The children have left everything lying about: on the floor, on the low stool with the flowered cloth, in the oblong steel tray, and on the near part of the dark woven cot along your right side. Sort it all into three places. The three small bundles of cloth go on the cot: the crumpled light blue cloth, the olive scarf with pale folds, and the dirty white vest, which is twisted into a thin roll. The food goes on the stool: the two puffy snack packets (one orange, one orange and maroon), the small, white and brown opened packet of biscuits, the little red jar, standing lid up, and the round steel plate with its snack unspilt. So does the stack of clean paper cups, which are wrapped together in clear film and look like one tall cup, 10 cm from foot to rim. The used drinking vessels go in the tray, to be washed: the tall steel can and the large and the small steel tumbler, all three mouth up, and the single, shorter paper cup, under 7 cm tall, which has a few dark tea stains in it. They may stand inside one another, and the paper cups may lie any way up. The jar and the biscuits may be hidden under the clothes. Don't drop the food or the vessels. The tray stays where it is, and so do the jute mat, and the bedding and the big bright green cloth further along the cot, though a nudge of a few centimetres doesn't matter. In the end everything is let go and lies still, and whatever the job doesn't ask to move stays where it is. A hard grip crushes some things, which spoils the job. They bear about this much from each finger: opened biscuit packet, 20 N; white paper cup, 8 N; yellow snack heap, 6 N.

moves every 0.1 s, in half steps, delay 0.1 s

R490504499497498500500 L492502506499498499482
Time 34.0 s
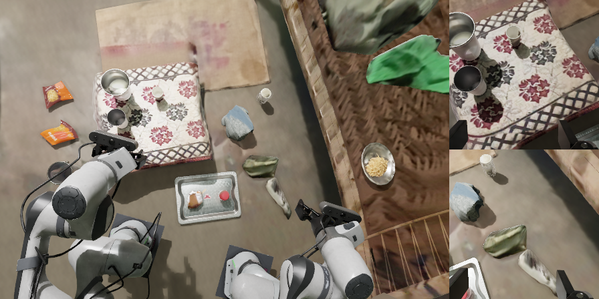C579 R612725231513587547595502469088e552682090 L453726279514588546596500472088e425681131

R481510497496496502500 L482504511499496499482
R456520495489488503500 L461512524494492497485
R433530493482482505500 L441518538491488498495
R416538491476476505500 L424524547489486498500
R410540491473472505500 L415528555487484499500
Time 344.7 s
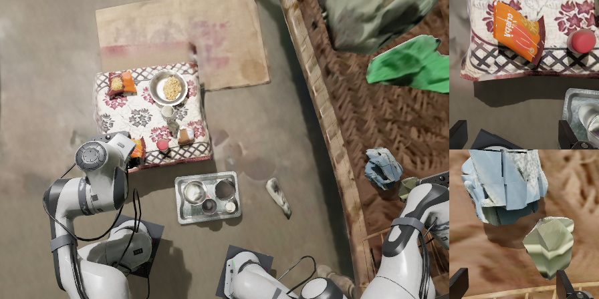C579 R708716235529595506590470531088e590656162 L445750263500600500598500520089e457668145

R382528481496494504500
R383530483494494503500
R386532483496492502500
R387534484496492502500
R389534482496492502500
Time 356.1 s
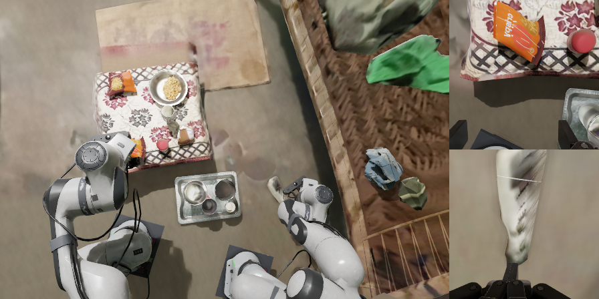C579 R633813223510598485585500553000e587658172 L445750263500600500598500520088e457668145

R496496499
hold
hold
R501504501
R503504503
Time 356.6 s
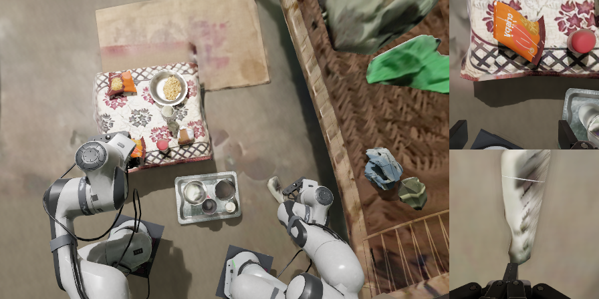C579 R633813223510598485584500554000e586657171 L445750263500600500598500520088e457668145

R503504503
R503504503
R503504503
R503504503
R503504503
R503504503
R503504503
R503504503
R503502503
R502502504
R502500504
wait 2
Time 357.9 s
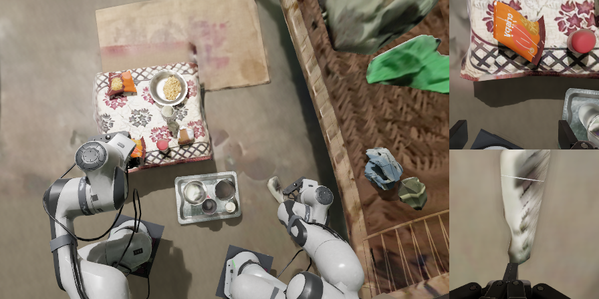C579 R633813223510598485584500554000e586657171 L445750263500600500598500520088e457668145

hold
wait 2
R500504500500502500540
R500510500500502500540
R501516499500502500540
R503520500500502500540
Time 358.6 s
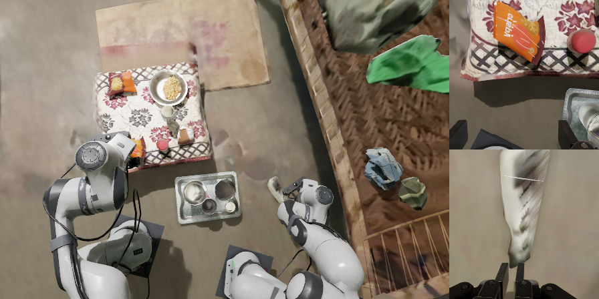C579 R633814223510598484585500553022e587658172 L445750263500600500598500520088e457668145

R504520501500502500540
R504520501500502500540
R507520501501502499534
R507518501501502499523
R506518500501502499514
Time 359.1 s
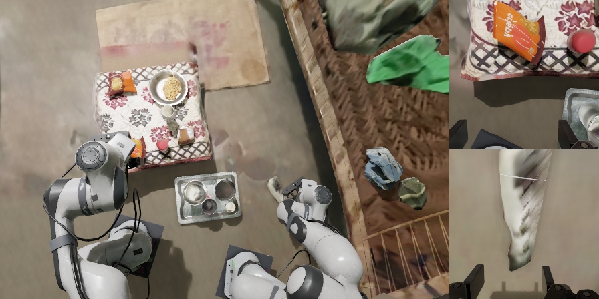C579 R633817223509598484585501553072e588659175 L445750263500600500598500520088e457668145

R506520500
R506518500
R507520501
R508520500
R508518500
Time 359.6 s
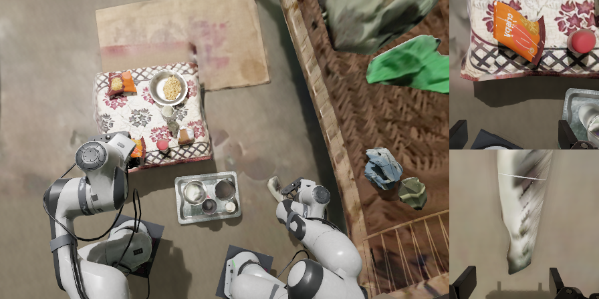C579 R634820222509598484585501553076e589660178 L445750263500600500598500520088e457668145

R508520500503504500500
R507520498
R507518498
R507520498
R507520498
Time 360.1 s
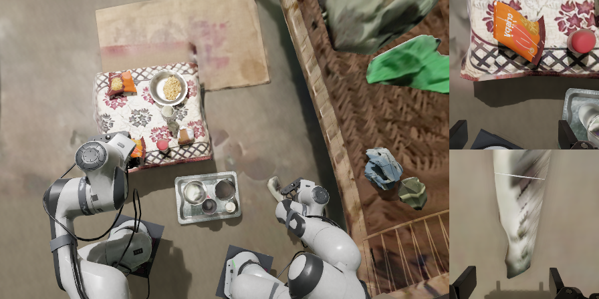C579 R634823222509598484585501552076e590662182 L445750263500600500598500520088e457668145

R507518498501504499500
R507520498
R508520500
R508518500
R507520498
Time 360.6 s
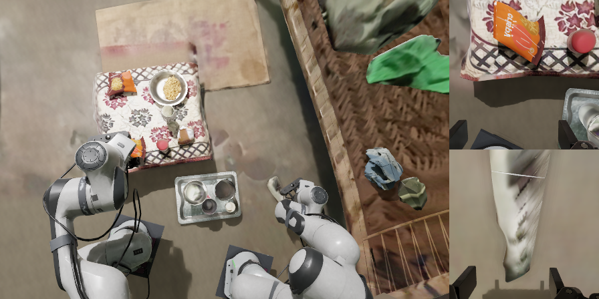C579 R635826222509598484585501552076e591663185 L445750263500600500598500520088e457668145

R507520498
R507520498
R507520498
R507522498503506500500
R506520500
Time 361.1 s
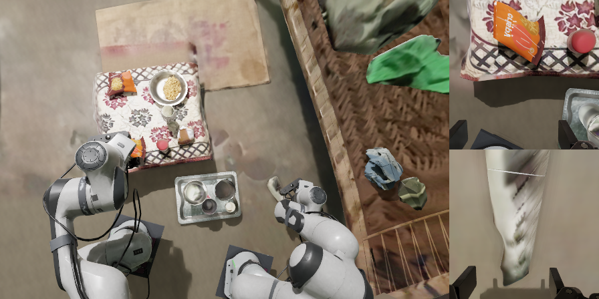C579 R635829221509598484586500552076e593665188 L445750263500600500598500520088e457668145

R506520500
R503520500
R501520501
R501520501
R501522501
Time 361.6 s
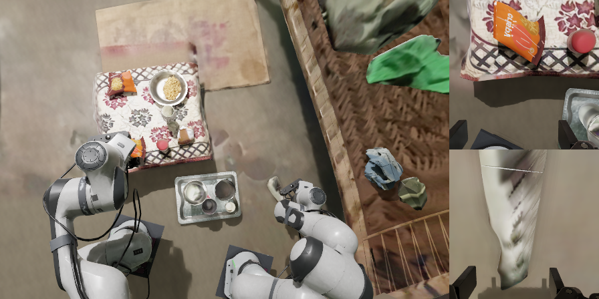C579 R636832221509598484586500551076e594667190 L445750263500600500598500520088e457668145

R500520503
R499522501
R499522501
R497520503
R497522503
